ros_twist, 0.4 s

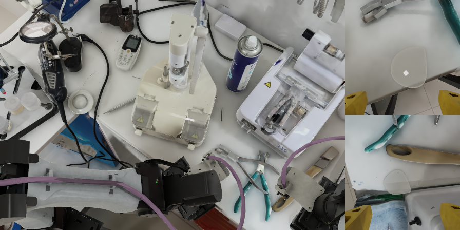R 238 -276 111, 10 3 -99, 96 -25 9, 67. L 201 -39 53, 42 -26 -87, -55 -84 -1, 71. Camera 46 -47 831, 35 15 -92, 41 -91 0

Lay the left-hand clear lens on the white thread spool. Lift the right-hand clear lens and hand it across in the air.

right_twist: {linear: {x: -0.007, y: -0.013, z: -0.045}, angular: {x: -0.08, y: 0.07, z: 0.27}}
right_gripper: {position: 0.066}
left_twist: {linear: {x: 0.002, y: 0.003, z: 0.002}, angular: {x: 0.00, y: 0.01, z: 0.00}}
left_gripper: {position: 0.070}
